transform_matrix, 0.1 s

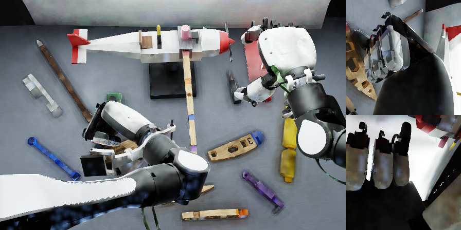R 589 -94 107, 33 75 -57, -92 14 -36, 88, tips 35 129 70, 36 16 81, 25 72 4, 40 72 -9, 54 69 -26. L 430 197 12, -10 27 -96, 93 36 0, 30, tips 30 -96 69, 31 -43 70, 17 -69 6, 31 -69 -8, 46 -70 -20. Camera 169 52 745, 44 0 -90, 0 -100 0
right matrix: 0.189 -0.923 0.334 0.589 -0.647 0.139 0.750 -0.094 -0.739 -0.358 -0.571 0.107; gripper: 0.088; thumb: 0.035 0.129 0.070; index: 0.036 0.016 0.081; middle: 0.025 0.072 0.004; ring: 0.040 0.072 -0.009; little: 0.054 0.069 -0.026
left matrix: -0.349 0.931 -0.104 0.430 0.893 0.364 0.265 0.197 0.285 0.000 -0.958 0.012; gripper: 0.030; thumb: 0.030 -0.096 0.069; index: 0.031 -0.043 0.070; middle: 0.017 -0.069 0.006; ring: 0.031 -0.069 -0.008; little: 0.046 -0.070 -0.020

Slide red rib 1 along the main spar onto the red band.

right gripper: 0.089
left matrix: -0.345 0.934 -0.093 0.432 0.900 0.357 0.251 0.197 0.268 0.003 -0.963 0.010; gripper: 0.015
